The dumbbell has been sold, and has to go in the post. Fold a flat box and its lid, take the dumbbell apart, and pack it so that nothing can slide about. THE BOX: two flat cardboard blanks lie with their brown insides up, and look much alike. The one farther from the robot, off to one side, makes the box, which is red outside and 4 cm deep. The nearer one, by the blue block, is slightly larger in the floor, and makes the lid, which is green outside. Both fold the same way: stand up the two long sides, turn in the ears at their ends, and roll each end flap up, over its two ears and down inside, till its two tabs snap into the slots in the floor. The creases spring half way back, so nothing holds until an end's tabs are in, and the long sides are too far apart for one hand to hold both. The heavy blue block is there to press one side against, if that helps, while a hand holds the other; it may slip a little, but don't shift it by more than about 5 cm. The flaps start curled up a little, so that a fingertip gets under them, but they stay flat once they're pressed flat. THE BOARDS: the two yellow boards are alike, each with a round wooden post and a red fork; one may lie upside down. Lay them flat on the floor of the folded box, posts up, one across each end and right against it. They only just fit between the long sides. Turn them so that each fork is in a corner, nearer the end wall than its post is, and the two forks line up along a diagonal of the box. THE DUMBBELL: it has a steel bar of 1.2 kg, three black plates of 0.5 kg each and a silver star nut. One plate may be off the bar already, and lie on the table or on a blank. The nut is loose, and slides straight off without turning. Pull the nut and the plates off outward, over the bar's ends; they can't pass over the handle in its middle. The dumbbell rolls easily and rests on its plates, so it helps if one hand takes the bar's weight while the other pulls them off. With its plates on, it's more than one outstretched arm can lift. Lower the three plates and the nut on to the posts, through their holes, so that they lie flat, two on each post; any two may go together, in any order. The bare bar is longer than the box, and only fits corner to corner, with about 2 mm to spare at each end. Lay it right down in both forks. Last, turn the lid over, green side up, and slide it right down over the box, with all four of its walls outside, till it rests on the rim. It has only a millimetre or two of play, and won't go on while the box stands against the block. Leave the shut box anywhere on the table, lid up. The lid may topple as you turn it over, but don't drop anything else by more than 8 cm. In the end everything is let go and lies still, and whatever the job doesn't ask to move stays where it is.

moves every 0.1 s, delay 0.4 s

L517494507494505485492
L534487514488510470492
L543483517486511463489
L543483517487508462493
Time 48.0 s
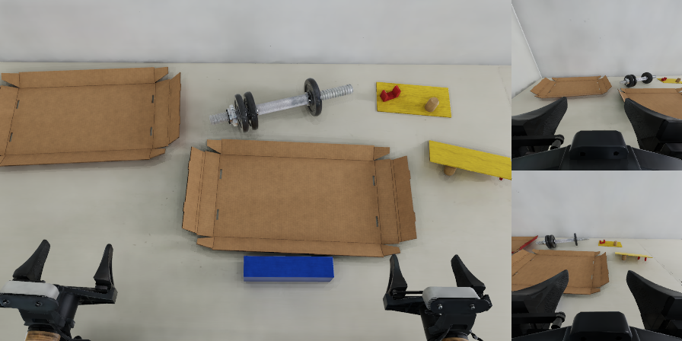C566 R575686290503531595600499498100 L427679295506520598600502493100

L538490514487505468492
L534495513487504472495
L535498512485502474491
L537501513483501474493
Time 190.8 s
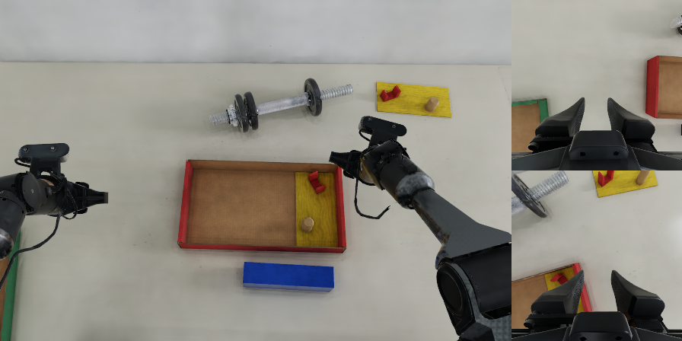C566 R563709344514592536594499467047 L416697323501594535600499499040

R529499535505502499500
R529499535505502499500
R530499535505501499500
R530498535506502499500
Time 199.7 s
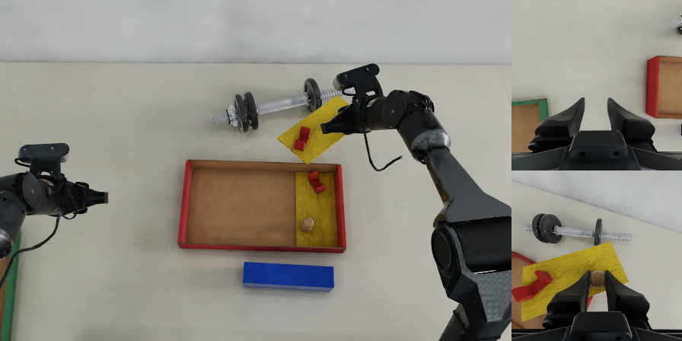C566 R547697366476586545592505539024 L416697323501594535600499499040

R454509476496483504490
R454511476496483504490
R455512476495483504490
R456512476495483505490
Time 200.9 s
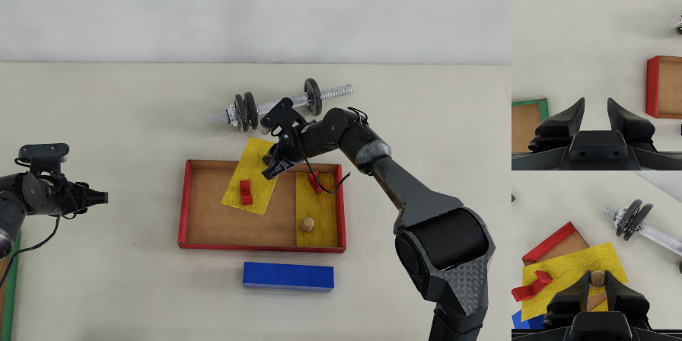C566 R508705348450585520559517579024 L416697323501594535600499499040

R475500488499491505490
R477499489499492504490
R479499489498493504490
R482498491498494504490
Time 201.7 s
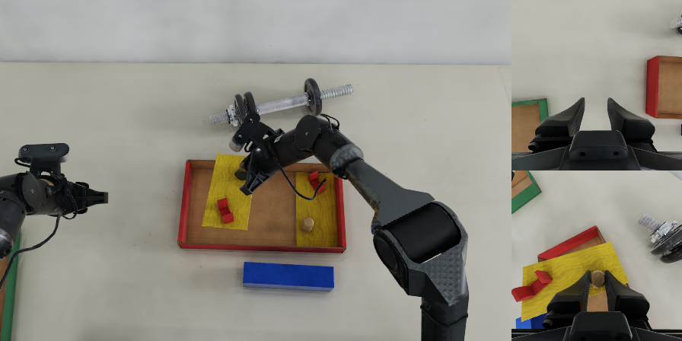C566 R494708342443582510543520588024 L416697323501594535600499499040

R487497493498496503490
R490496494498497503490
R492496495498497503490
R492496495498497502490
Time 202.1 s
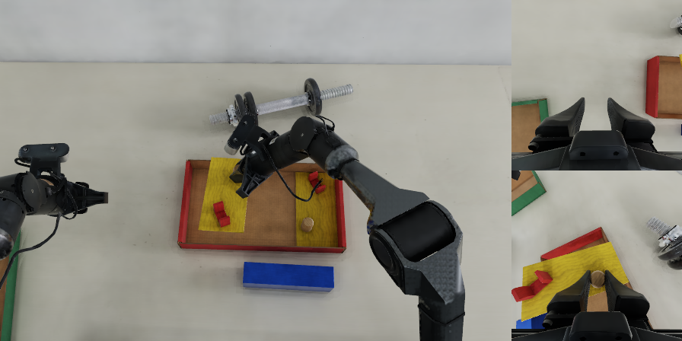C566 R492709341442581508540520589024 L416697323501594535600499499040

R493496495498498502490
R493496495498498502490
R494497496
R496498497
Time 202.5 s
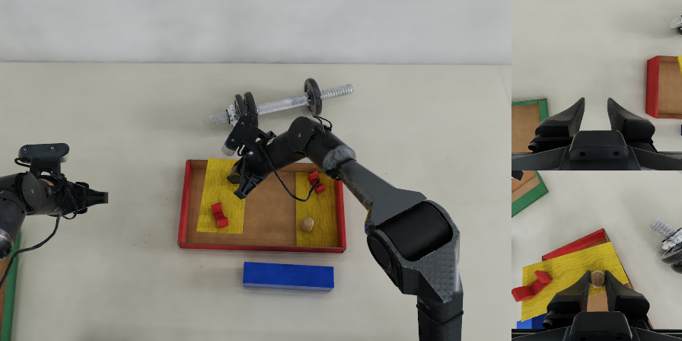C566 R491709341441581507539521590024 L416697323501594535600499499040

R498499499
hold
hold
hold
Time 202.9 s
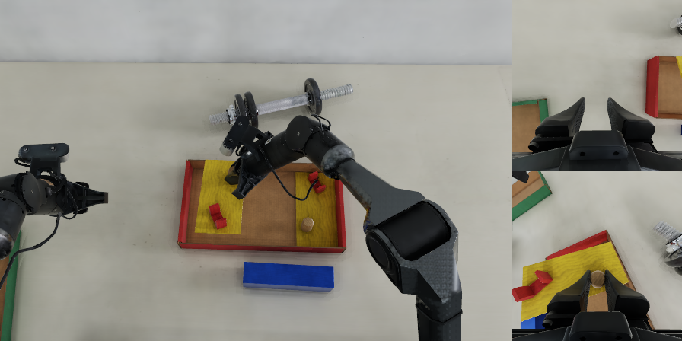C566 R489708340440580505537522590024 L416697323501594535600499499040

R490505499
R480510498500499501490
R479518499
R483523500
R491526504
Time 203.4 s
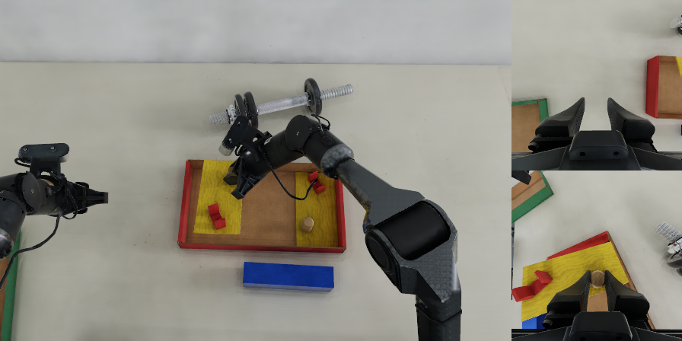C566 R489708340440580504536523590024 L416697323501594535600499499040

R496526506
R499517506
R500515507503502500490
R500514508503502500490
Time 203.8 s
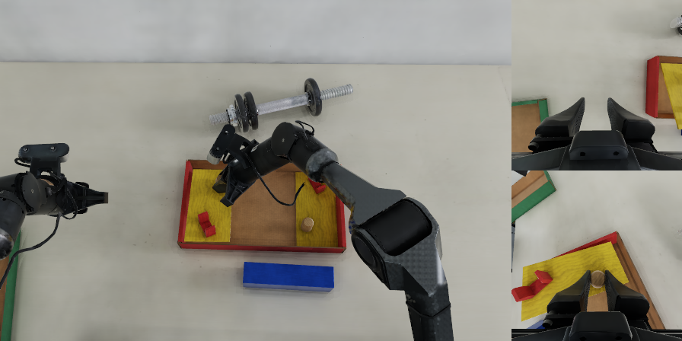C566 R482714337439579500534525591024 L416697323501594535600499499040

R500512507506501500490
R501510504508501499490
R501508502510501499490
R501506501510502499490
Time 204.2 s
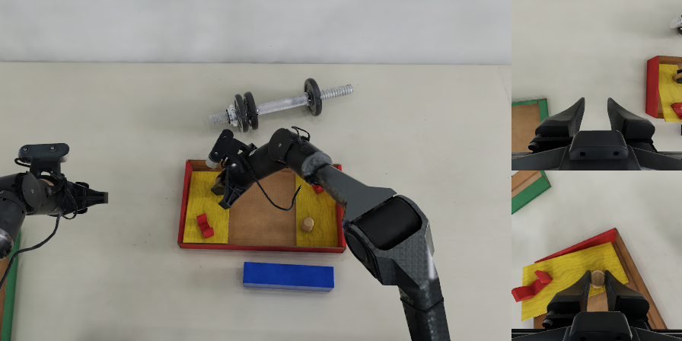C566 R481720339439579502534524591024 L416697323501594535600499499040

R501506500511501499490
R501506499511501499490
R501506499512501499490
R501506498512501499490
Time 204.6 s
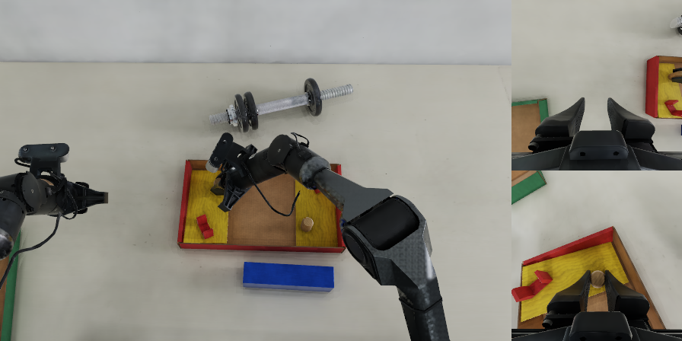C566 R481722340438578508534517592024 L416697323501594535600499499040

R498505498508501499490
R496503499504501498490
R497501500
R497503500
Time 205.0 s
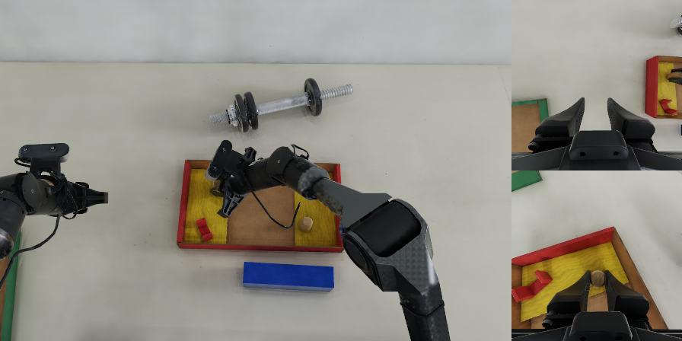C566 R480724340438577518535506594024 L416697323501594535600499499040

R496504502
R497504502
R499504501
R501504501
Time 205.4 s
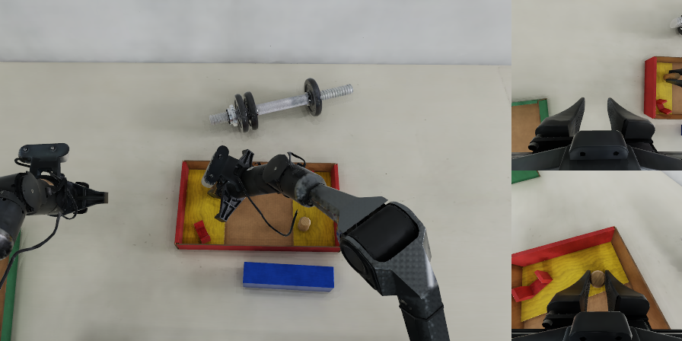C566 R479724339439576522535501594024 L416697323501594535600499499040

R501504501
R501504501
R502504501
R502504501
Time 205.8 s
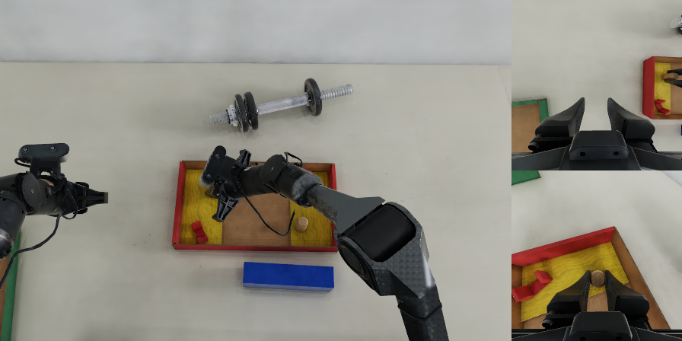C566 R478724339438576521535501594024 L416697323501594535600499499040

R502503500
R502503500
R502503500
R502502500
R502502500
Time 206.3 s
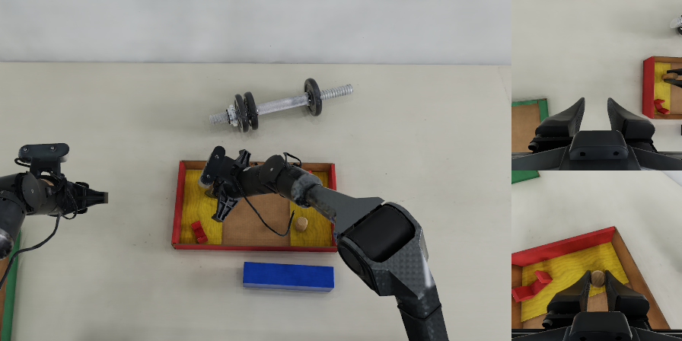C566 R477725339439576522535501594024 L416697323501594535600499499040

R502502500
R502502500
R502502500
R501502500
R501502500
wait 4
R500501499500500500518
R500501499500500500518
R503486498500500500515
R503464498
R508449497
R512439497501499501500
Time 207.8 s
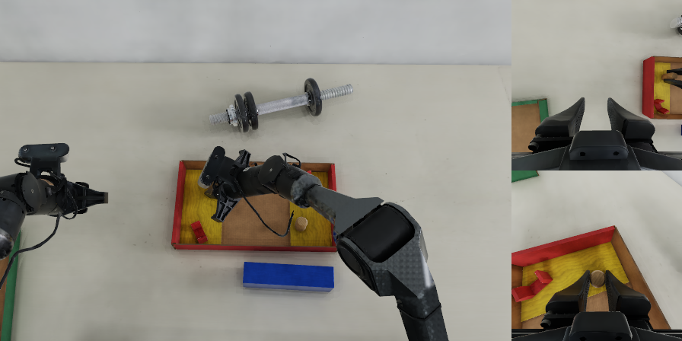C566 R478726339440577522535501594033 L416697323501594535600499499040

R531450493498503499500
R548463491494509497500
R562476489493512495500 L516503514499491490505
R566482489492514494500 L531506528498482479505
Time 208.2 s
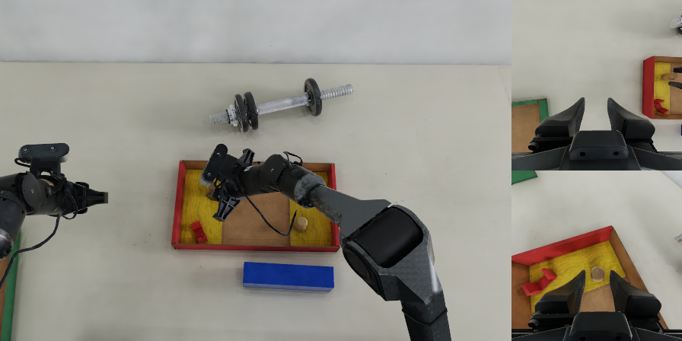C566 R480720338441578523537501593042 L416697323501594535600499499040

R567483489493516494500 L544509539496474471507
R567483489493516495500 L550510542494471468505
R567482489494517495500 L551510542492470468508
R567483489495518495500 L551509542491470468506
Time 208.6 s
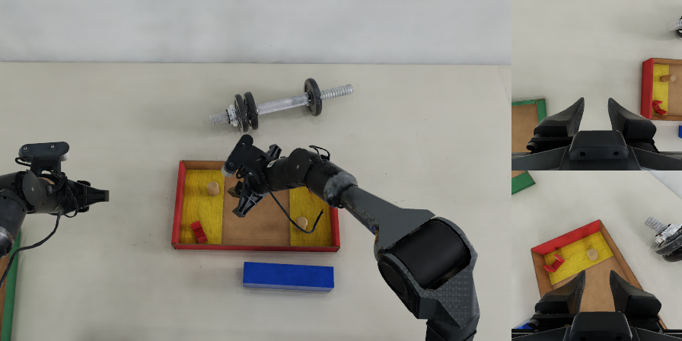C566 R495710335448582523548506587042 L418697325504594535600495503043

R567483488496520495500 L551509542489471468507
R568484488496521495500 L551509541488471468505
R568484489497522496500 L552508541486471468507
R568485488497522496500 L552508541485472468505
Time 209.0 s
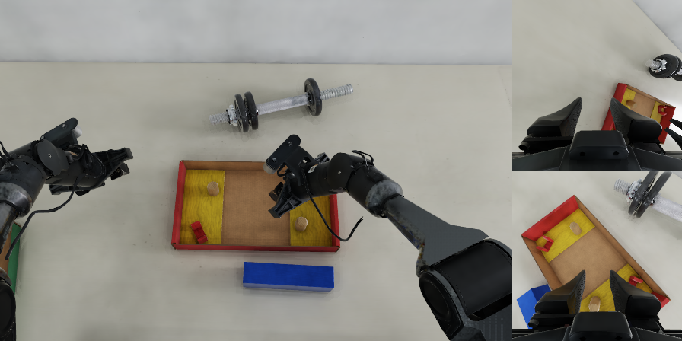C566 R517708331459587525566510574042 L432701339524591534587464535052

R568485488498523495500 L552508541484473468507
R568485488498524495500 L552507540484473468505
R568485487499525495500 L552507540483474467507
R568485487499526495500 L552506540482475467505
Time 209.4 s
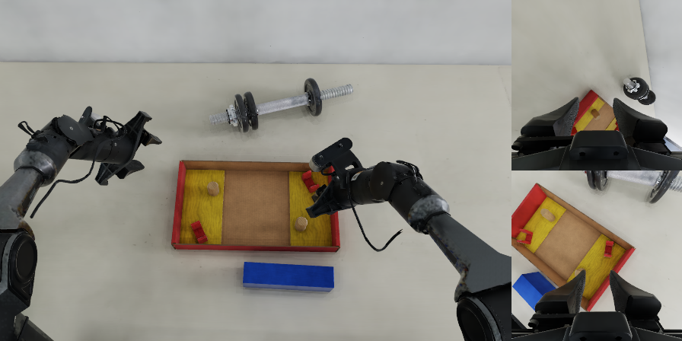C566 R540705327471591529584510554042 L448704353543584534554446565061

R569486487499527494500 L552506540482476467507
R569486487499528494500 L552506540482477467505
R546489490500518496500 L537503525487485477500
R523491493501508498500 L521500512493493487500
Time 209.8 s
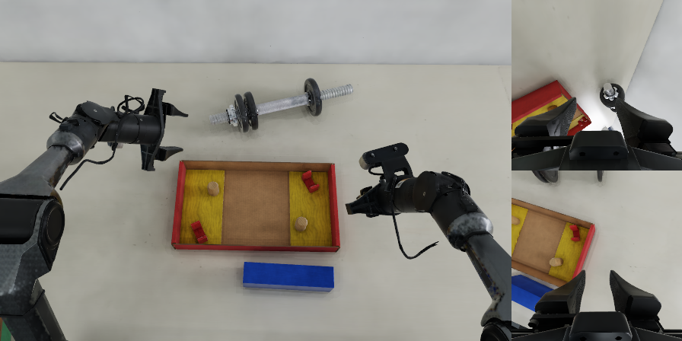C566 R562702324485593533596506526042 L464708366559572536511448585069

R507492496 L509498503497498495500
R503493497 L506497501
R502492498 L505498499
R501493498 L505500499
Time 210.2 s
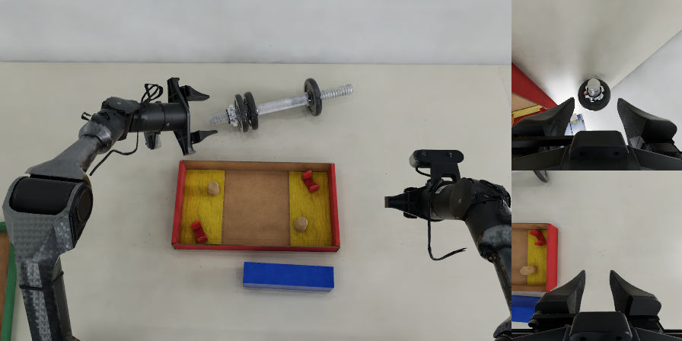C566 R581700320499594533600502498042 L477710377569560540477466591074

R500494499 L505500498
R500496499 L504500498
R500497500 L503499499
hold
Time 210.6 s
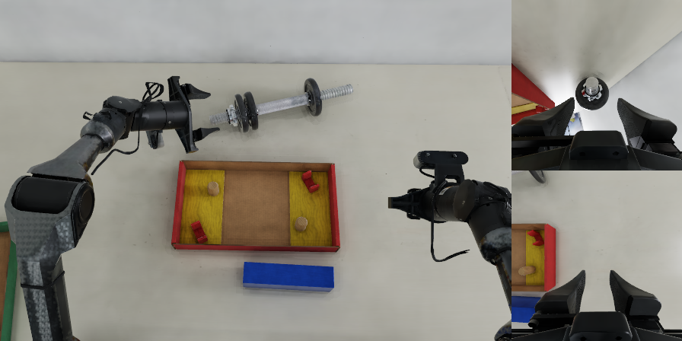C566 R582699320500594534600501497042 L478710378570559541475467591074

hold
hold
hold
hold
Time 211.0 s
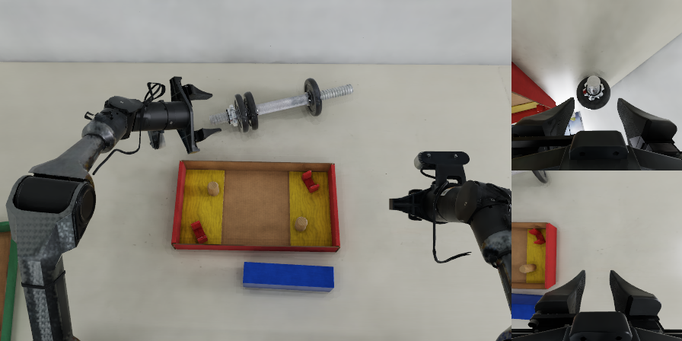C566 R582698319500594534600501498042 L479710378571559540475468591074

hold
L509508503
L519517507
L524522510
L524523512
L519518512
L515514513
